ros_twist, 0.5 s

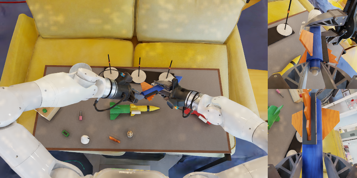R 464 -102 435, 48 80 -37, 48 12 87, 30. L 404 -23 462, 18 -74 -65, -69 -57 45, 17. Camera -14 3 1459, 41 0 -91, 5 -100 2

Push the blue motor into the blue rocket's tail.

right_twist: {linear: {x: 0.001, y: -0.002, z: 0.000}, angular: {x: 0.00, y: 0.00, z: 0.00}}
right_gripper: {position: 0.000}
left_twist: {linear: {x: 0.010, y: -0.015, z: -0.005}, angular: {x: 0.00, y: 0.00, z: 0.00}}
left_gripper: {position: 0.000}
